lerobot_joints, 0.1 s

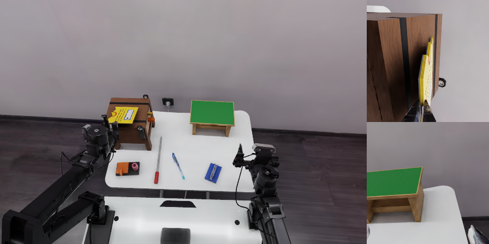R joints 7 3 3 -10 4 9, 242 -289 217, 98 4 -19, 1 -99 -13, 88. L joints -14 48 25 3 -13 -95, 321 263 252, 92 0 -38, 38 1 92, 4. Camera -185 -49 1007, 57 4 -82, 3 -100 -2
{"right_j1.pos": 7.1, "right_j2.pos": 2.6, "right_j3.pos": 2.7, "right_j4.pos": -10.2, "right_j5.pos": 4.5, "right_j6.pos": 8.6, "right_grip.pos": 100, "left_j1.pos": -13.5, "left_j2.pos": 48.4, "left_j3.pos": 24.7, "left_j4.pos": 2.9, "left_j5.pos": -13.1, "left_j6.pos": -95.2, "left_grip.pos": 4}

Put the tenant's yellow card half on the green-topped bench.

{"right_j1.pos": 7.1, "right_j2.pos": 2.6, "right_j3.pos": 2.7, "right_j4.pos": -10.2, "right_j5.pos": 4.5, "right_j6.pos": 8.6, "right_grip.pos": 100, "left_j1.pos": -13.5, "left_j2.pos": 48.3, "left_j3.pos": 24.7, "left_j4.pos": 2.9, "left_j5.pos": -13.1, "left_j6.pos": -95.2, "left_grip.pos": 0}
